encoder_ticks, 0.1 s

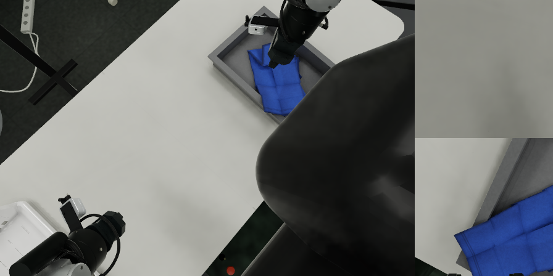R joints -25 -87 22 -108 -93 65 -87, 303 -334 241, 3 25 -97, 38 -90 -22, 32. L joints -29 86 -34 -116 82 48 65, 317 275 219, 19 -33 -92, -19 -94 30, 32. Camera 176 81 922, 16 -17 -97, -73 -68 0
1768,1061,2297,819,995,2787,1054,32,1713,3023,1660,734,2983,2596,2783,32

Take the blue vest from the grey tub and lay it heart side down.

1811,989,2314,766,1080,2780,1280,31,1755,3060,1617,630,2762,2660,2508,31
